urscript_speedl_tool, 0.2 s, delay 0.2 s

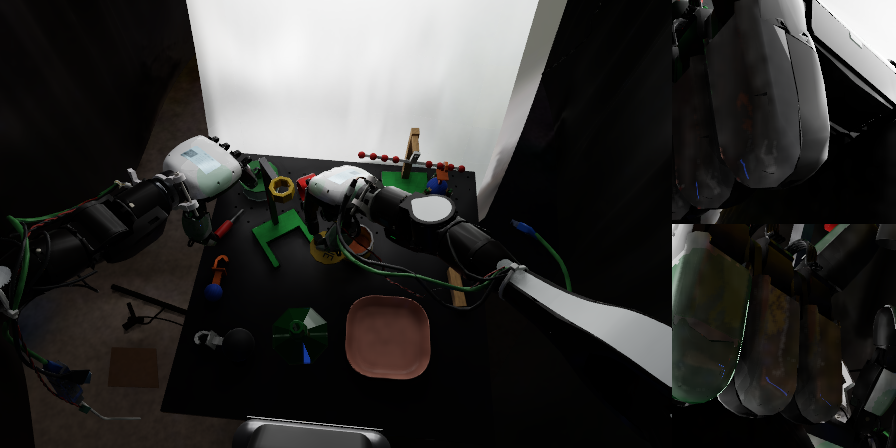R -24 680 372, -69 64 -33, 42 -2 -91, 14, tips 39 91 68, 39 52 72, 24 75 5, 40 72 -8, 55 71 -20. L -172 646 409, 36 93 -2, 54 -19 82, 95, tips 11 -132 82, 13 -12 86, 14 -73 18, 31 -74 7, 48 -74 -3. Camera 740, 1 86 51, 100 -1 0

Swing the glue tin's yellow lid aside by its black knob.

speedl(in_tool([-0.017, 0.027, 0.018, -0.51, -0.02, -0.43]), a=5) # right
rq_move(255) # right
set_thumb([0.000, 0.000, 0.000]) # right
set_index([0.000, 0.000, 0.000]) # right
set_middle([0.000, 0.000, 0.000]) # right
set_ring([0.000, 0.000, 0.000]) # right
set_little([0.000, 0.000, 0.000]) # right
speedl(in_tool([0.000, 0.000, 0.000, 0.00, 0.00, 0.00]), a=5) # left
rq_move(0) # left
set_thumb([0.000, 0.000, 0.000]) # left
set_index([0.000, 0.000, 0.000]) # left
set_middle([0.000, 0.000, 0.000]) # left
set_ring([0.000, 0.000, 0.000]) # left
set_little([0.000, 0.000, 0.000]) # left
